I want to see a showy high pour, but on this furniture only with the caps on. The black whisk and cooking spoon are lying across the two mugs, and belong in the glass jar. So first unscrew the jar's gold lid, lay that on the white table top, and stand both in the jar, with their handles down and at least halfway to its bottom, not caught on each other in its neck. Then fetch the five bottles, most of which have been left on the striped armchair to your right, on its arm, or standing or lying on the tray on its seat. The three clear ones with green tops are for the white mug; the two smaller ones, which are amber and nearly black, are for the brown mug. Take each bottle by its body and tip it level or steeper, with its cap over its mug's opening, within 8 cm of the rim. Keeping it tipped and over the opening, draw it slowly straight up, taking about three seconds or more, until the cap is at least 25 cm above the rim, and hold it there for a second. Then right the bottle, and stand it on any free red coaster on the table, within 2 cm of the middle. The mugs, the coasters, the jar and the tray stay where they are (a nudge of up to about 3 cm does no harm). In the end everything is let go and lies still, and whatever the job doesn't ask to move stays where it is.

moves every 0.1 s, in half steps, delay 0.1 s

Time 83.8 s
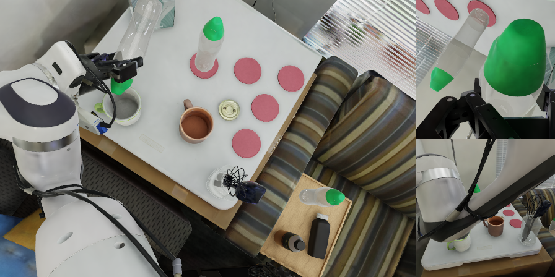C577 R482661323562556555422549538060e509581197

R500474497
R499476498
R500476497
R500476497
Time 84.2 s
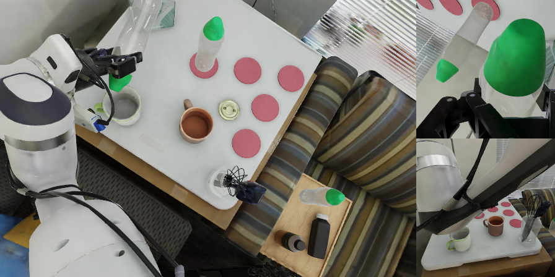C577 R482655323562556555422549538060e510578196

R500476497
R499476498
R499476496
R499476496
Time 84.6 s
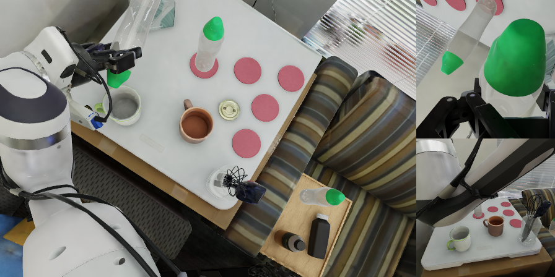C577 R482650323562556555422549538060e510575195

R500476497
R499476498
R499476498
R500474497
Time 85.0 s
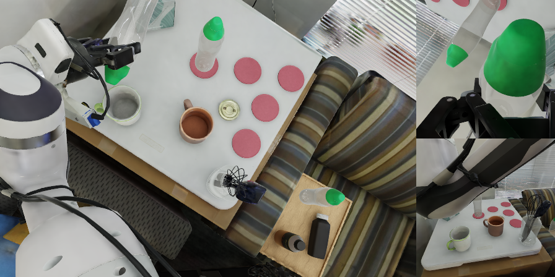C577 R482644323562556555422549538060e511572195

R500474497
R500476497
R499476498
R499476498
